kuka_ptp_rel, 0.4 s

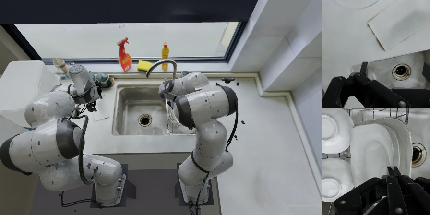R joints 21 15 -10 -140 28 149 -15, 449 -144 260, -9 18 -98, 0 98 18, 4. L joints -13 -14 25 -150 9 137 108, 410 334 390, 0 0 -100, 97 -25 0, 89. Camera -147 -45 1421, 46 -1 -89, -2 -100 1

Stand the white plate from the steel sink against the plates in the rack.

R: PTP_REL {A1 0.03, A2 -0.04, A3 -0.04, A4 0.09, A5 -0.20, A6 -0.20, A7 0.19}
R: GRIP(19.9)
L: GRIP(88.5)
